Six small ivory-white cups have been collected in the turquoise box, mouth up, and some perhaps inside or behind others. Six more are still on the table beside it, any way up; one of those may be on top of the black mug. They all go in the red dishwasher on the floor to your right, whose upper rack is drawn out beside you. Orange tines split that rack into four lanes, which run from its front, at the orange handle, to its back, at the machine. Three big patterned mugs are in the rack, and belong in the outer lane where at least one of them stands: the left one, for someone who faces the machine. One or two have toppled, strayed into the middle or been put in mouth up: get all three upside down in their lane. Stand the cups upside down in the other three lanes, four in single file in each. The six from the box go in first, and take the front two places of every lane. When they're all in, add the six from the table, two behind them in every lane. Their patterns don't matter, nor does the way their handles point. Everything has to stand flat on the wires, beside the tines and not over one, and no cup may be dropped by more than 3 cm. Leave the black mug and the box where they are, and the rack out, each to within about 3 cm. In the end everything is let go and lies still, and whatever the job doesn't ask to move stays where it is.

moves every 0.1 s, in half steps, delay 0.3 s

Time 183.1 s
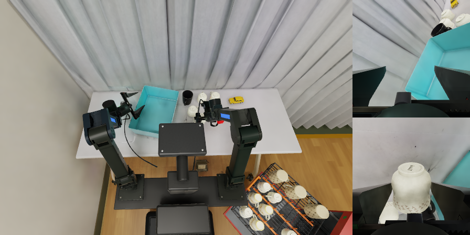C563 R544732368464588531407469481065 L452698384572516568534577446084

R565506500501482504490
R563500500501482504490
R559496501501482504490
R553500500501484504490
R543506499501486506490
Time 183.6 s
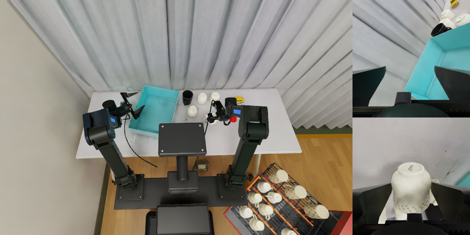C563 R564734369462588527409469471065 L452698384572516568534577446084

R529506499501488506490
R510514500501490506490
R498518502501494506490
R494520501501496506490
R495514503503498507490
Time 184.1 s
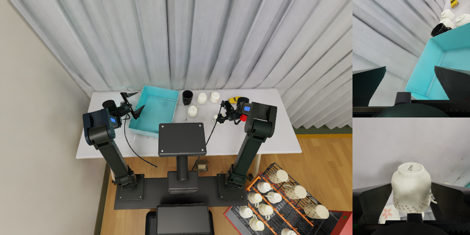C563 R574737369460588524412470464065 L452698384572516568534577446084

R495508503503498507490
R494508501501498506490
R490510500501498506490
R490512500501498506490
R490506500501498506490
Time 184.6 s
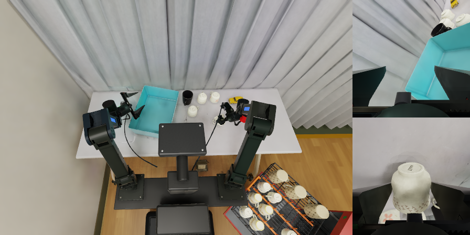C563 R575741369459588524412470464065 L452698384572516568534577446084

R490504498
R492502497
R492504497499498504517
R492504497499500504517
R492504497499500504513
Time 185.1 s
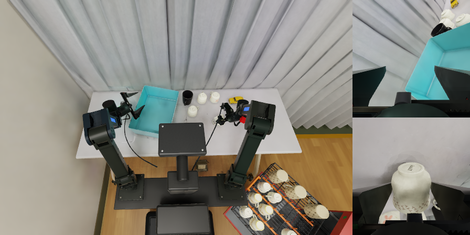C563 R575742370458587525412469463065 L452698384572516568534577446084

R492500497
R494500499513504508500
R496500499528510513500
R501494508538514516500
R505486519542514517500
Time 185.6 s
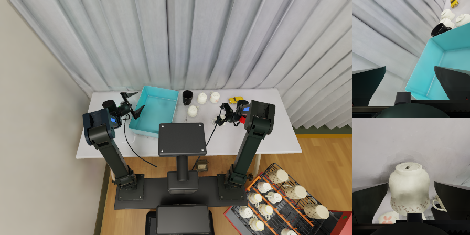C563 R573743368455585529413467462080 L452698384572516568534577446084

R503486519540514515500
R501486516538514514500
R504488515536512514500
R504490513533512511500
R504490511531512511500
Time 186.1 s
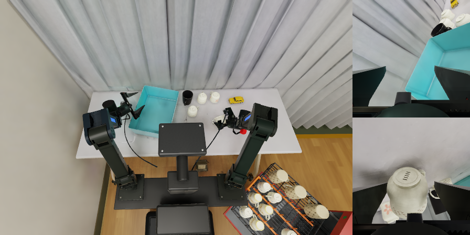C563 R573743369451568554413467462080 L452698384572516568534577446084

R504488511529510511500
R505488509529510511500
R505486509529510511500
R503486507527510510500
R503486507527510510500
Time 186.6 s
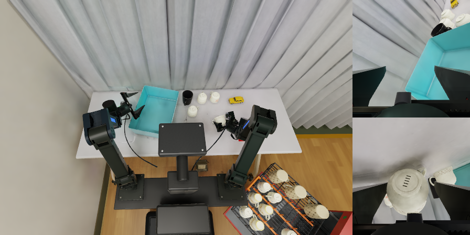C563 R573743370450550571413468462080 L452698384572516568534577446084

R505488505519508507500
R505488505510506504500
R503488505
R502496500
R504496501
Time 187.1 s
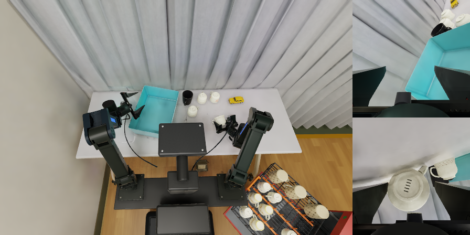C563 R573742371452535580413468462080 L452698384572516568534577446084

R504496501
hold
R504498503
R504498503
hold
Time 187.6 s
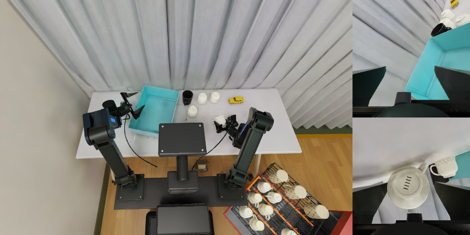C563 R573741370452534580413467462080 L452698384572516568534577446084

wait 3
R505500497
R508500491
R505500493
R499500496
R494500497500496500460
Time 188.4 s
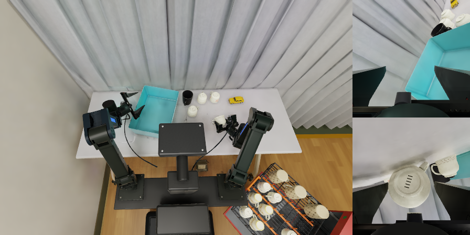C563 R575741370453535581413467464080 L452698384572516568534577446084

R494500497500496500460
R494502497500496500460
R496502497500496500460
R496500497500498500460
R498502500500498500460
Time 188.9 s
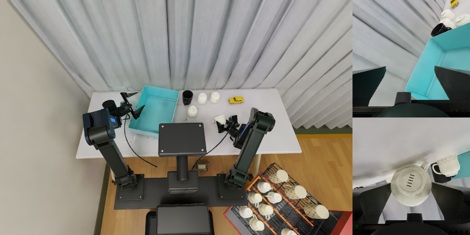C563 R575741370453535581413468463065 L452698384572516568534577446084

R498456500
R498410500
R501426504
R500476500
R499506494
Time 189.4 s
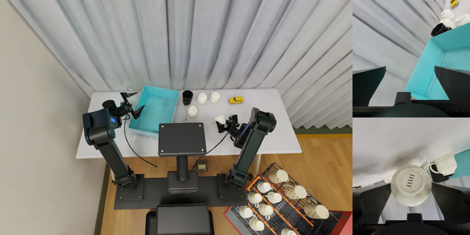C563 R575731370452534581413468462065 L452698384572516568534577446084

hold
hold
hold
hold
hold
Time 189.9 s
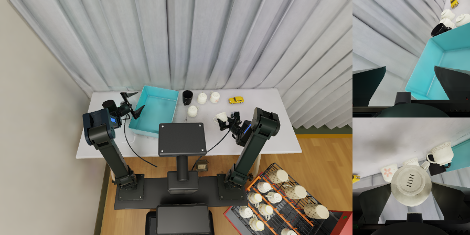C563 R575730369452535580413467462065 L452698384572516568534577446084

hold
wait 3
R511486494501504496490
R521472485500506490490
R541476470499510482490
R555492458496514475490
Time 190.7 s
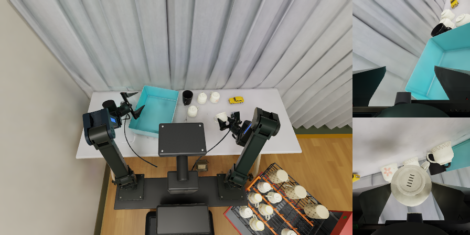C563 R575729369452535581413468462065 L452698384572516568534577446084

R559506449493516470490
R557508448493514468490
R553512446493512468490
R554514442491510470490
R550516439491510470490
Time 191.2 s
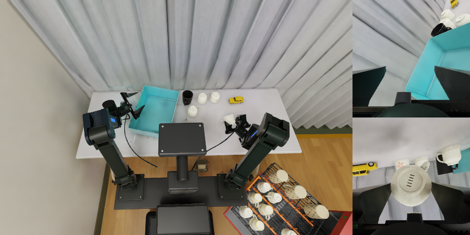C563 R587725359467543584405485471065 L452698384572516568534577446084

R546516439489510470490
R544514438487510468490
R546512439487508468490
R547512437485508469490
R545512436483508469490
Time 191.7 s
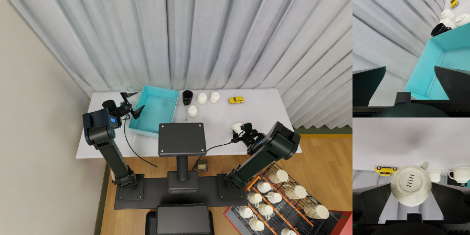C563 R599727346487554583402508479065 L452698384572516568534577446084

R543510436483508469490
R545508436482508471490
R547504437480506472490
R547504437478506472490
R546506439476506474490
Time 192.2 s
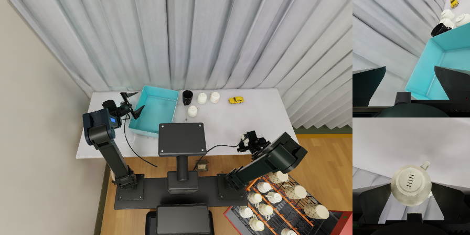C563 R611729331508563577406531485065 L452698384572516568534577446084

R548504439476508474490
R548504439476508476490
R550504439475506478490
R550508439473506481490
R550510439473506481490
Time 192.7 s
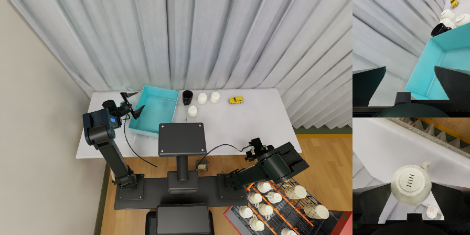C563 R624729315529571564415550483065 L452698384572516568534577446084

R546514439470504485490
R544516438470504487490
R544520438469504491490
R543524436469504491490
R541526436469502493490
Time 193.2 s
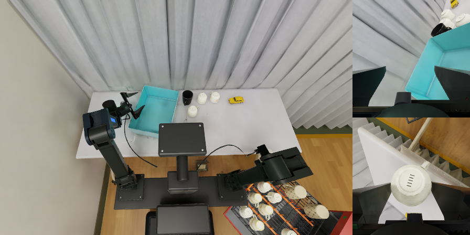C563 R635731303541577548421557476065 L452698384572516568534577446084

R541528436468502495490
R542526438468500495490
R542526438468500495490
R542526438470500497490
R541526438470500497490
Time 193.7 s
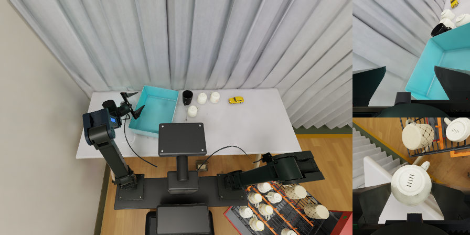C563 R645737288546584528424554464065 L452698384572516568534577446084

R541528438470500499490
R541528436470500499490
R541526436470498499490
R539524435472498499490
R539522435471498501490
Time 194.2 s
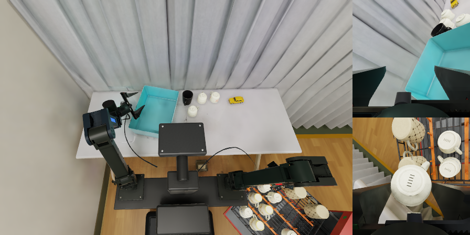C563 R657745273549587508426546451065 L452698384572516568534577446084

R539522435471500501490
R539522435471498501490
R537522433473498502490
R537520433473500502490
R535518433473500504490
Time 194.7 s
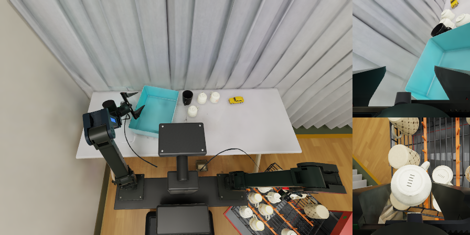C563 R666750260549587493428537442065 L452698384572516568534577446084

R533518432473500506490
R532520430473500506490
R527522431473500506490
R528522430472500508490
R530518430473500506490
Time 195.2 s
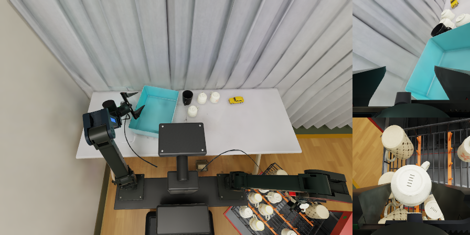C563 R677755244550583476429523434065 L452698384572516568534577446084

R526520429474500508490
R522526429474500508490
R519534432476502508490
R516540436476502508490
R509548457483502507490
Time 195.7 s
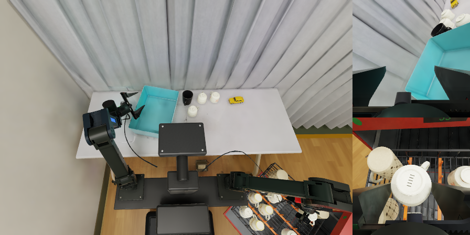C563 R686761228548579462430509429065 L452698384572516568534577446084

R500554476489502506490
R495534491495502505490
R493530493
R497530491
R493536493
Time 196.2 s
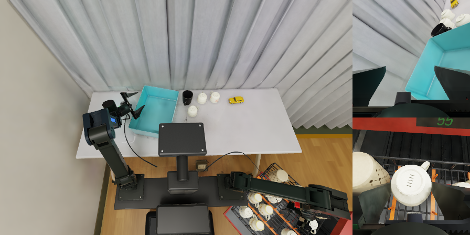C563 R687771222546578457430502428065 L452698384572516568534577446084

R491532494
R497524493
R497518493
R495518495
R495518495
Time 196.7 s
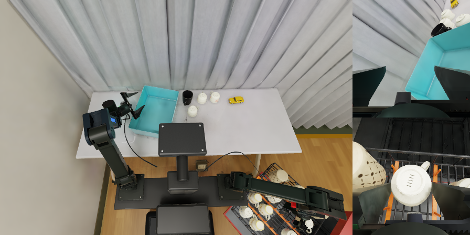C563 R688777222546577457430502428065 L452698384572516568534577446084

R495518495
R493516495
R493510495
R495504493
R495502493
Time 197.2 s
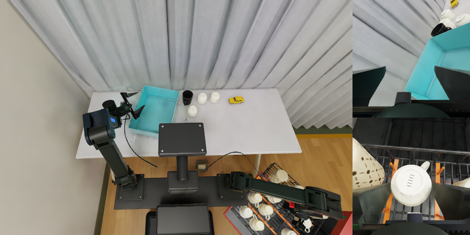C563 R688781222547577457430502428065 L452698384572516568534577446084

R493502493
R493504495
R493504495
R493504495
R494502497
hold
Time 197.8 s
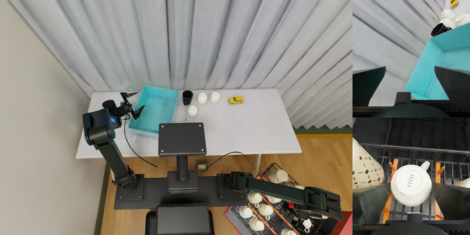C563 R688781221546577456430501429065 L452698384572516568534577446084

hold
hold
hold
R500500500500502498514
R500502500500502500510
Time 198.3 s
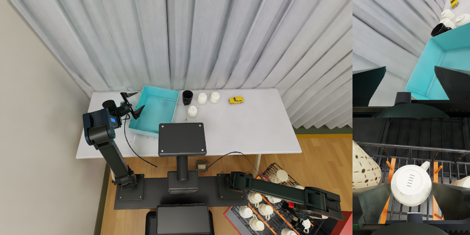C563 R687782221545577455429500429065 L452698384572516568534577446084

R500474500500500500508
R497450504
R499434504
R501432504
R483448528503498505500
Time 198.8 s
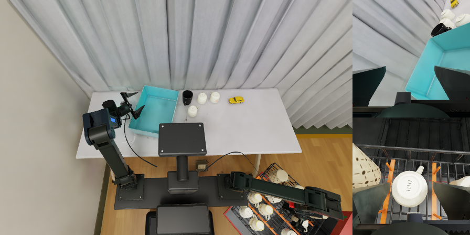C563 R687777221545577454429500430074 L452698384572516568534577446084

R470460548505498509500
R463472563506496511500
R459480564508496511500
R456484562508498511500
R454484561508498511500
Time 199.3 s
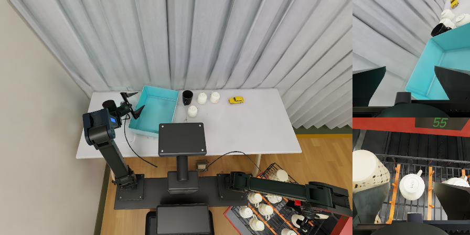C563 R684764227544579456430499429074 L452698384572516568534577446084

R453486563506498511500
R453488563506498511500
R451488563506498511500
R450486561506498511500
R450488559506498511500
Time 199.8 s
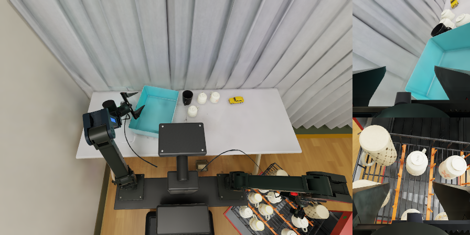C563 R674760242538584461432497427074 L452698384572516568534577446084

R448488558506496511500
R444488560506496511500
R446486558506498511500
R446486558507498509500
R444484558507496509500
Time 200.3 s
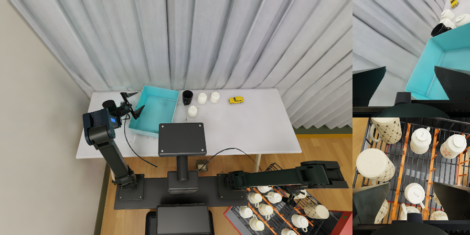C563 R663756256533588466435495424074 L452698384572516568534577446084

R444484558506496511500
R446484558508496511500
R446484560508496511500
R444486560508496511500
R443484562509496509500
